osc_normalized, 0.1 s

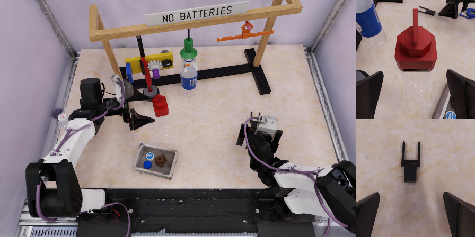R 276 -245 56, 91 -21 -35, -22 -98 1, 87. L 304 149 211, 25 -95 -18, -97 -25 0, 87. Camera -157 16 960, 49 4 -87, 1 -100 -4

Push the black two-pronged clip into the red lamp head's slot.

[0.032, 0.001, -0.044, 0.010, -0.002, -0.009, -0.08, 0.010, -0.031, -0.003, 0.000, -0.005, 0.002, -0.99]
